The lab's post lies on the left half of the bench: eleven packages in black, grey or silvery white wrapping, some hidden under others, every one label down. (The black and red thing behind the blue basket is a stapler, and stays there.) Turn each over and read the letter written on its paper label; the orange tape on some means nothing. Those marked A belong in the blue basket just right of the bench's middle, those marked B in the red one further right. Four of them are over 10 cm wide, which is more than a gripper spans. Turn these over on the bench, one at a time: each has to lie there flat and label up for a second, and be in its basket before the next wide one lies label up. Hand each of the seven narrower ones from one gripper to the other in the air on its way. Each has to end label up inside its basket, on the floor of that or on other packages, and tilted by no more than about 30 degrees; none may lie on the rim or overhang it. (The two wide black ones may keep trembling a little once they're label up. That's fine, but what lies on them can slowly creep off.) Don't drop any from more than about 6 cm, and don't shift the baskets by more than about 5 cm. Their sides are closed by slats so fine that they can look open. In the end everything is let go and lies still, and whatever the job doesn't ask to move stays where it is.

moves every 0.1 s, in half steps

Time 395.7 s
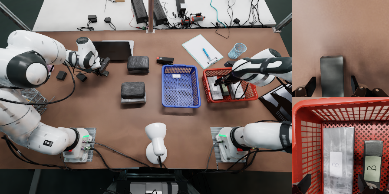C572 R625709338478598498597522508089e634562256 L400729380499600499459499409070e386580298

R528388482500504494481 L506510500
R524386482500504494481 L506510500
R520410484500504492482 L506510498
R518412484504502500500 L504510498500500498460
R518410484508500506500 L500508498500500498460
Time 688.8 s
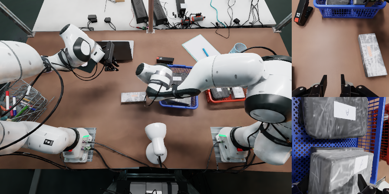C572 R538706322560580494580440497089e588586281 L444683360545589499494502400030e380563264

R522498492508506514500
R522496492508506510500
R528490492506504504500
R528486490506504500500
R526484490506504500500
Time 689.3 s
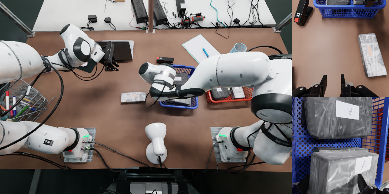C572 R538707322554584494584446495089e590583281 L444683360545589499494502400030e380563264

R524486492506504498500
R524486492506504498500
R522486494506504498500
R518490496
R512494500
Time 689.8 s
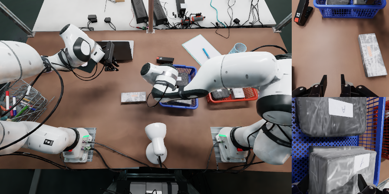C572 R541706320554584495584446493089e593581279 L444683360545589499494502400030e380563264

R506500502
R500502506
R498504506
R496504506
R496504506
R496504506
R496504506
R496504506
R498504506
R498504506
R488494506
R480482506
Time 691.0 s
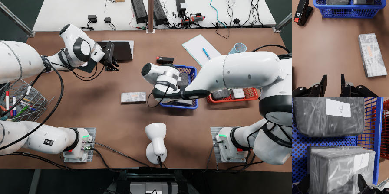C572 R541705320554584496584446492089e593580278 L444683360545589499494502400030e380563264

R472464506
R468448503
R466426499
R464412495
R462404493
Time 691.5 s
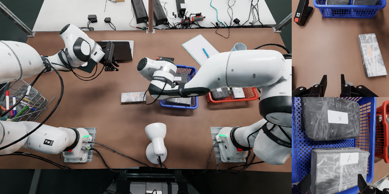C572 R536695323554584497584446491089e593580278 L444683360545589499494502400030e380563264

R472420490
R480440498494494514500
R490458504494488530500
R498466510493482542500
R506468510493480550500
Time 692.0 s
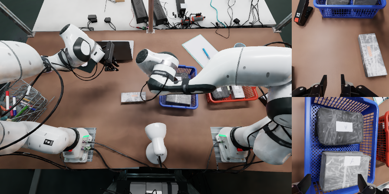C572 R529687328543590501590457495089e597577276 L444683360545589499494502400030e380563264

R514466506495480552500
R518466502497480552500
R518466500499480552500
R516468500499480552500
R514470502501478550500
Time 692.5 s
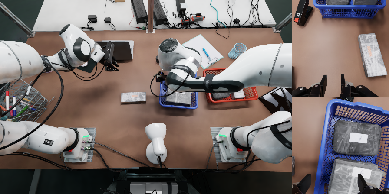C572 R528683334512599506599488506089e611568269 L444683360545589499494502400030e380563264

R514470506503478550500
R512470508505478550500 L518500474500498506540
R512470510507480550500 L535498451500498512540
R512468512509480550500 L551498429500496516540
R512468514511480550500 L559494419502496518540
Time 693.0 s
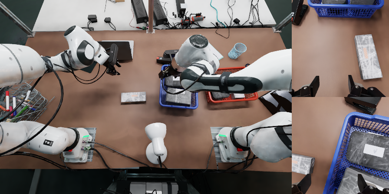C572 R527679339479597510596518520089e621564262 L449683354540592498494501400065e381563261

R510466516513480548500 L557494417502496520530
R510466516515480548500 L551496419502496520516
R506464516517482548500 L549498421502494520500
R500462514517482546500 L549500423502494518500
R496462512519482546500 L549508425502494518500
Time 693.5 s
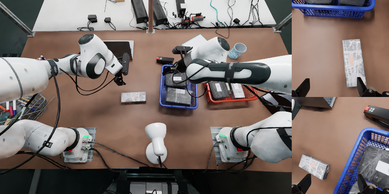C572 R526675345449585513583544533089e624563259 L460682338527596499496500400088e382562253

R490460512519484546500 L551514425502496518500
R486458512521484548500 L549528429502496520500
R482456514523486548500 L547540433500496520500
R474452512523486548500 L541560447500496518500
R468450511523486550500 L537580459498496518500
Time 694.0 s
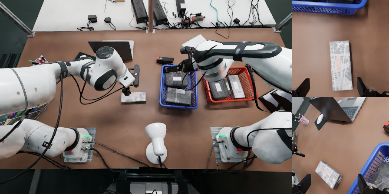C572 R523671347426565517564561547089e625563260 L467687325513599502498502400088e384563252

R462452511525486550500 L530600476496496516500
R462456513525488550500 L528612488494496516500
R466464515525492546500 L526612496494496514500
R472476516521494540500 L528600502492496512500
R480482516519496534500 L530582504492496510500
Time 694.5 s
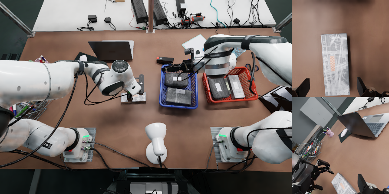C572 R517664348409539516541569560089e625564263 L467704321501600502499502400088e390565264

R488488514514500524500 L532554507494496504500
R490488514512502522500 L530544508
R492486512512502520500 L524538510
R492486512512502520500 L520536508
R496488514512504518500 L520534508
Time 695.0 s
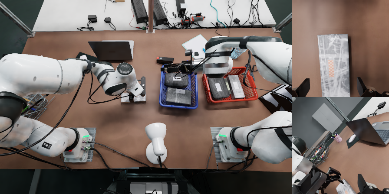C572 R514663348406529516532570564089e623564265 L468710322499600501500501400088e393568272

R498490514510504516500 L520534506
R498490514510504516500 L520534506
R498490514510504516500 L520534506
R500490516510504516500 L520536506
R502492514508506512500 L520530506
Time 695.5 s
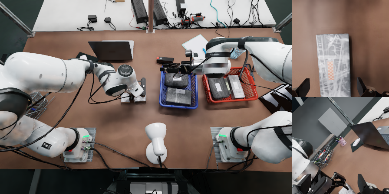C572 R512662348404521515526569567089e622565267 L468714322499600502500502400088e394569274

R504494514506506510500 L520524504
R504494514506506508500 L520518506
R504492512506506508500 L520514506
R506492514506506506500 L520514508
R506496510504504504500 L518514508
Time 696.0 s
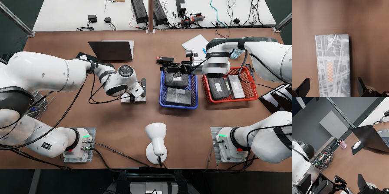C572 R513662350403518517525569568089e621565268 L469715322500600501500501400088e395570276

R504498506 L516514506
L512512504
L508508502
L504502500
hold
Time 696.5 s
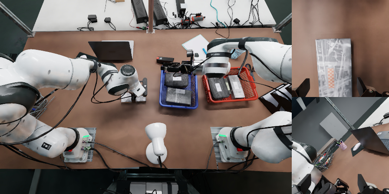C572 R513661350403517518525568568089e622565268 L471717322500600500501500400088e397571279

L498494500
L496494500
L496494500
L496494500
L496494500
L496494500
L496494500
L496494500
L494496498
L494498498
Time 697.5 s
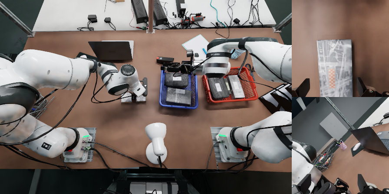C572 R513661350403517518525568568089e622565268 L471717323501600500501500400088e396571279

L494500496
L494500496
L494502494
L494502496
L494500496
hold
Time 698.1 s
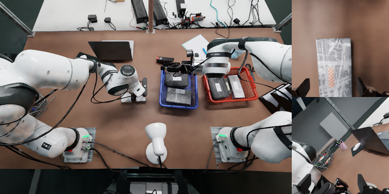C572 R513661350403517518525568568089e622565268 L471717322500600500501500400088e396571278

hold
hold
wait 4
L506508500
L512514498
L512522498
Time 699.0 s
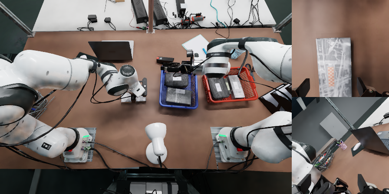C572 R513661350403517518525568568089e622565268 L471717322500600501501501400088e396571278

L512532500
L510540500
L510546502
L512548504
L514548504
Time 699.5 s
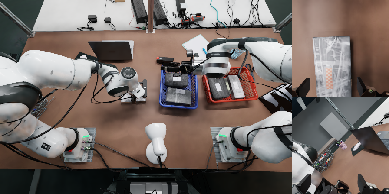C572 R513661350403517518525568568089e622565268 L470720322499600501501501400088e398572280

L516548504
L516546506
L518546506
L518546506
L518546508
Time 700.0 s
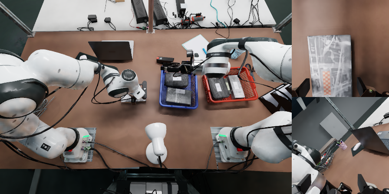C572 R513661350403517518525568568089e622565268 L469725321499600501501501400088e400574283

L520546508
L520538508
L522530508
L522524510498500498460
L522520510498500498460
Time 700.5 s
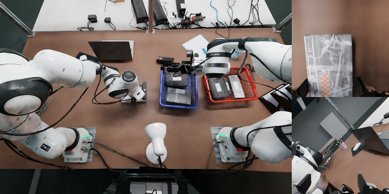C572 R513661350403517518525568568089e622565268 L470728321499600501501501400079e401576285

L520520510498500498460
L518522506498500498460
L514522506498498498460
L512520504498498500460
L510520502
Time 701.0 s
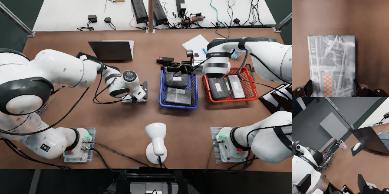C572 R513661350403517518525568568089e622565268 L471728322499600501501501400072e401576285

L510520502
L510520502
L508520502
L508520502
L508520502
L508502502
L508484502
L508470502
L506458500
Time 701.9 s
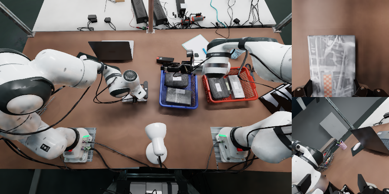C572 R513661350403517518525568568089e622565268 L472728323499600502501502400072e402576285

L502452496
L496448494
L490446494
L486448496
L484448496
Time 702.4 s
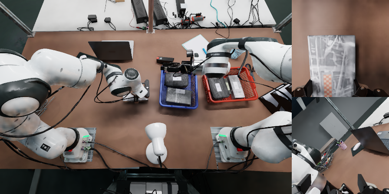C572 R513661350403517518525568568089e622565268 L474723323499600502502502400072e401575283

L484450494
L484452492
L484458492
L484466492
L482470490496504500490
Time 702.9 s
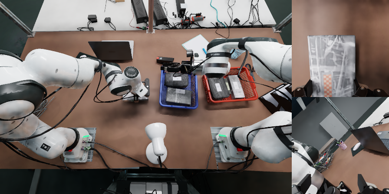C572 R513661350403517518525569568089e622565268 L474720324499600502503502400072e399573281

L482474490494504500490
L482474490494504500490
L482474490
L484476494
L486482494
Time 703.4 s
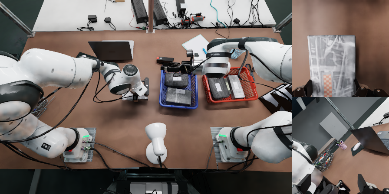C572 R513661350403517518525569568089e622565268 L473718323499600500501500400072e398572280

L488490492
L494498492
L498504496
L502506500
L506504502
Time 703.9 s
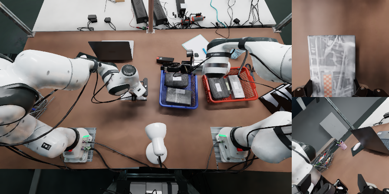C572 R513661350403517518525569568089e622565268 L471716322499600500501500400072e397571278

L506504504
L506504504
L506504504
L506504504
L506504504
L506504504
L510480506494494484490
L512454510488488470490
L506432514485484460490
L492416516487482460490
L482408512491482460490
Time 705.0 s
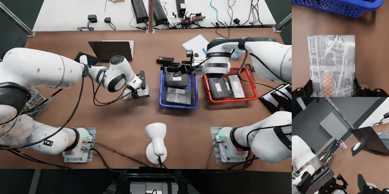C572 R513661350403518518525568568089e622565268 L476708325523597488509486401072e392569276

L480406504491482462490
L482406500491482462490
L482408498487482464490
L486410504485484462490
L486412510483484462490
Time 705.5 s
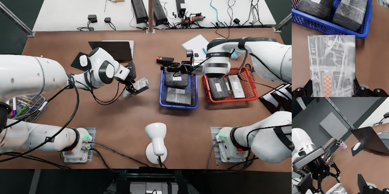C572 R513661350403518518525568568089e622565268 L476692328552584485515474405072e387564264

L486414520483484460490
L484416524481482458490
L484420530481482456490
L485424534481484456490
L483428540481484456490
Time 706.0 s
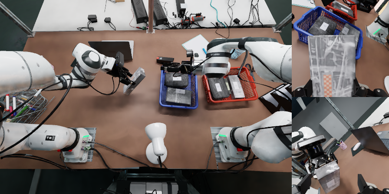C572 R513661350403518518525568568089e622565268 L474678335575564485517459411072e383563261

L485430544479484456490
L487434552479484454490
L491440558479484454490
L497446562477484452490
L505450568475484452490
